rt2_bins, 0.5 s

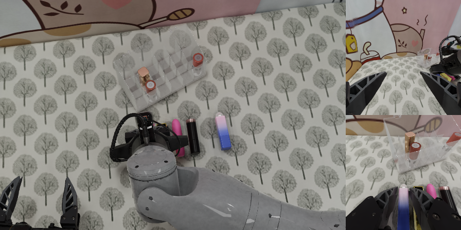R 469 1 19, 64 1 -77, 1 -100 -1, 30. L 363 194 135, 96 -17 -24, -18 -98 -2, 79. Camera 150 -5 952, 35 -5 -93, -15 -99 0

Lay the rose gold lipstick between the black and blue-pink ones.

0 128 128 140 128 128 128 170 128 128 128 128 128 128 0
